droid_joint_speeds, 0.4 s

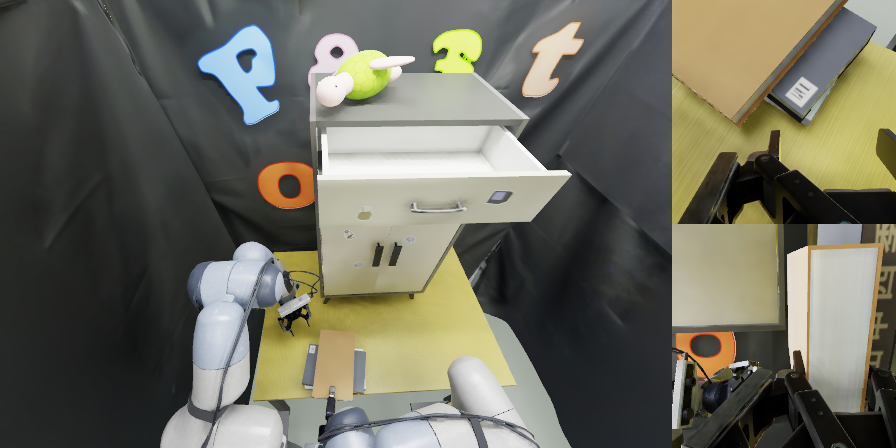R joints 103 76 3 -103 -70 89 90, 152 59 94, 99 -14 -4, -4 0 -100, 39. L joints -4 41 -2 -122 -26 129 -14, 380 191 152, -54 -30 -79, -50 87 1, 74. Camera -55 67 1309, 68 -4 -73, -6 -100 1

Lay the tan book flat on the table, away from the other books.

[0.01, -0.07, -0.01, -0.08, 0.01, 0.02, 0.01, 1.00, 0.00, 0.00, 0.00, 0.00, 0.00, 0.00, 0.00, 0.16]
